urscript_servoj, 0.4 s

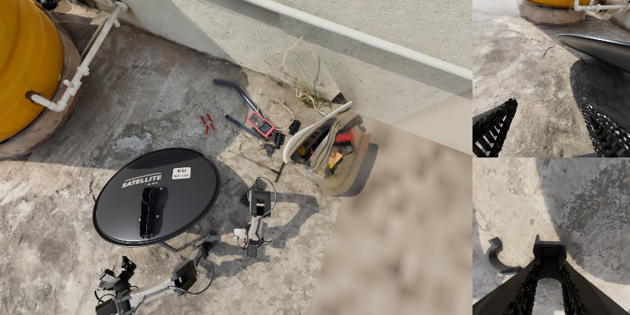R joints 128 89 47 -47 8 82, -128 -24 19, 10 10 -99, 71 -70 1, 31. L joints 63 91 94 -60 50 47, 278 497 297, 83 -4 -55, -1 -100 4, 94. Camera 95 -166 1301, 12 -12 -99, -74 -68 0
servoj([2.2258, 1.5482, 0.8236, -0.8241, 0.1391, 1.4256]) # right
rq_move(170) # right
servoj([1.1063, 1.5900, 1.6429, -1.0559, 0.8656, 0.8207]) # left
rq_move(0) # left

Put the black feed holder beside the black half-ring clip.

servoj([2.2297, 1.5474, 0.8329, -0.8406, 0.1670, 1.4319]) # right
rq_move(131) # right
